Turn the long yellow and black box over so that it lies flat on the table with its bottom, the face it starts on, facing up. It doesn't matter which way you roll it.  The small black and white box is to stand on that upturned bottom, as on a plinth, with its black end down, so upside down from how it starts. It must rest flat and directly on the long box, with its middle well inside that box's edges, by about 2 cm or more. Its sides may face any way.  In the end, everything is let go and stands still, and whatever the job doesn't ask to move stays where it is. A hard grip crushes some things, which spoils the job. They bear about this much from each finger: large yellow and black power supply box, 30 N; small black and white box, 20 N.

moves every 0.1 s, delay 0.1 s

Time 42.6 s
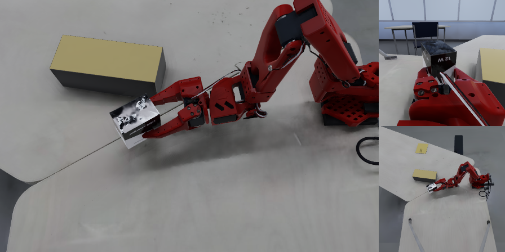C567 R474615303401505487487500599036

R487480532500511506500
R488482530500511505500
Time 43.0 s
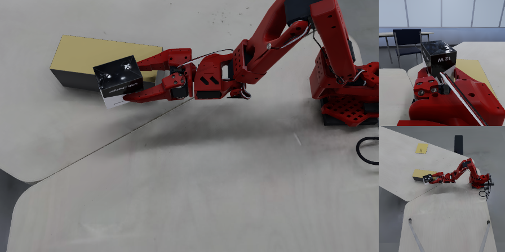C567 R469608315400499503503500600036

R495487526500509505500
R496489522500507504500
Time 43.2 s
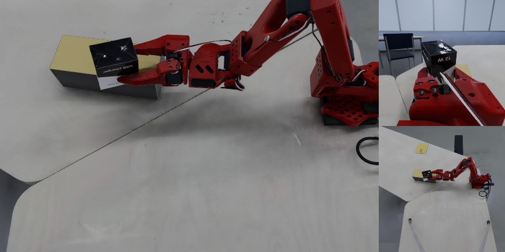C567 R468607321400496509509500600036

R497491515500505503500
R498494507478501505500
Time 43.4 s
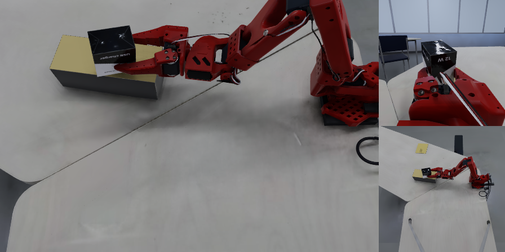C567 R468605324401495512512500599036

R499495503456498508500
R500497503451497508500
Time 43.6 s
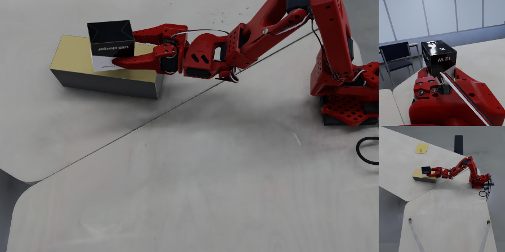C567 R467604324401494512509533594036

R499498503451496508500
R499498503451496508500
